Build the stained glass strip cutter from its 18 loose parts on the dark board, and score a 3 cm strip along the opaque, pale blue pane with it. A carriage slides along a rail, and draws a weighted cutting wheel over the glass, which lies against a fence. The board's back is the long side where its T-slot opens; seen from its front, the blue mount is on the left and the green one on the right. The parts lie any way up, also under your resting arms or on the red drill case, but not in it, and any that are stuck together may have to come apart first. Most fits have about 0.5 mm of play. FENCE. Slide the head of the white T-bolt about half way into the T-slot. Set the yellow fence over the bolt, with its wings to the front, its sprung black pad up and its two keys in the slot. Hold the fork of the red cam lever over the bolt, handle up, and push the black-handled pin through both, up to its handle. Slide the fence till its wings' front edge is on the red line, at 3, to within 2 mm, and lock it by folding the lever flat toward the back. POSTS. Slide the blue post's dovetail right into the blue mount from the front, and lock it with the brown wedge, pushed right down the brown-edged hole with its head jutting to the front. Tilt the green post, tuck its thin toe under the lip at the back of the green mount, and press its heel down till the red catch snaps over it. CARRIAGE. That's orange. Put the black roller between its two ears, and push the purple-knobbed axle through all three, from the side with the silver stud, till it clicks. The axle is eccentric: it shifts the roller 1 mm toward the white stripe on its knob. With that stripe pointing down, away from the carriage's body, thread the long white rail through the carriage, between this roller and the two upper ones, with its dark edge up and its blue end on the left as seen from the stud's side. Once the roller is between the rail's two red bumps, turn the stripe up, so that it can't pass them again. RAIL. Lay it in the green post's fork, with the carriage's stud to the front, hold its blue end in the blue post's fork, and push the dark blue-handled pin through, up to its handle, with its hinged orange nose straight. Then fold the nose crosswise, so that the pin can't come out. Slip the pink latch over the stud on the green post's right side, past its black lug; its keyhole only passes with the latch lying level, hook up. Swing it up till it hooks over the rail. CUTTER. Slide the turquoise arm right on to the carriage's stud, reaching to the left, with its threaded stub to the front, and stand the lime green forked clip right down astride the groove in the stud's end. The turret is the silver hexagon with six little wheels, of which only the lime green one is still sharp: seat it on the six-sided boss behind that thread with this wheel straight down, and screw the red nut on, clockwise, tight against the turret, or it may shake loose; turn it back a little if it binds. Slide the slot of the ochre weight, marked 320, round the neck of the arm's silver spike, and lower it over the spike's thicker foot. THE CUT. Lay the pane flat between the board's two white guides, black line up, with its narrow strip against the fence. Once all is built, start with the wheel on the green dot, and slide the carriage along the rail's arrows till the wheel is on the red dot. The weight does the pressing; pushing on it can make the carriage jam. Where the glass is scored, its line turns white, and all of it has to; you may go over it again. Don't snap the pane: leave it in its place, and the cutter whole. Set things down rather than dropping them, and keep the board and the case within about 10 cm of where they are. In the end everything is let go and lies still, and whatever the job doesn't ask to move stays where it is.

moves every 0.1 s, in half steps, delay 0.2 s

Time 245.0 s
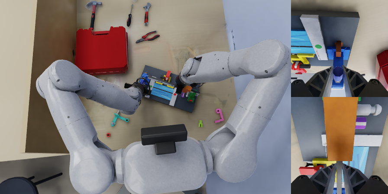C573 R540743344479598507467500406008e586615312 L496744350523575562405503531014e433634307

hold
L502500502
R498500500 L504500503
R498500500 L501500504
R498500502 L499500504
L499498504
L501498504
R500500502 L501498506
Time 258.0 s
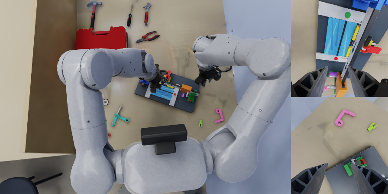C573 R580726338527592473426502433038e584608309 L524730340541591498513497599033e462611306

R556510476480496483500e454516524 L576502495497516504500
R553510479482496483500e444516524 L571502496500514502500
R538504489490496488500 L549502495500510500500
R517500496495498493500 L539502495500508502500
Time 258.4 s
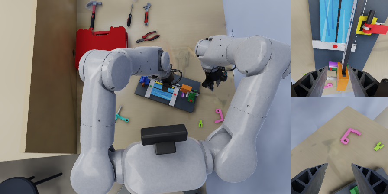C573 R591728334537585462429500430038e577610313 L538731340539592493523498597033e473614307

R504500499e461498505 L537502497500508502500e509524509
Re451496505 L539500495498508500500e503528510
R506496501 L533500495
R504498501 L527500498500504500500
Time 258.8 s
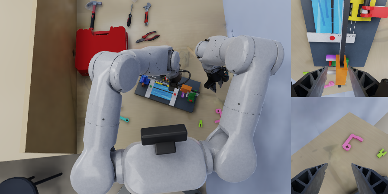C573 R594729333540582460429500429038e570611315 L546731339537593490529499596033e478618307

Re461498503 L521502495
Re447498503 L519500497e497520508
R506494503 L516500498498504502500e490522511
L521498497
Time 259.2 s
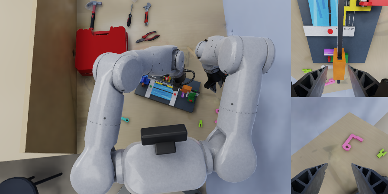C573 R594729332541582460429500429038e565611315 L550731339536593490531499595033e479621308

Re458502500 L520500499
Re447504501 L513500496
R504498503 L507500495
L505500497e491510505
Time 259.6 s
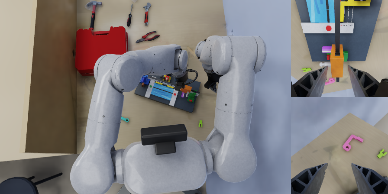C573 R594728332541582460429501429038e560611316 L553731339536593488532500595033e479624309

L505500497e491510505
L505498497
hold
hold
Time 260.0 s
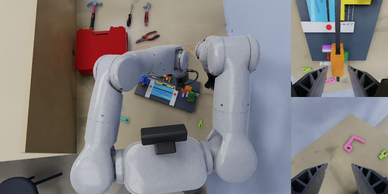C573 R595728333542582460430501429038e557611316 L554731339536593488532500595033e478625310

hold
hold
hold
hold
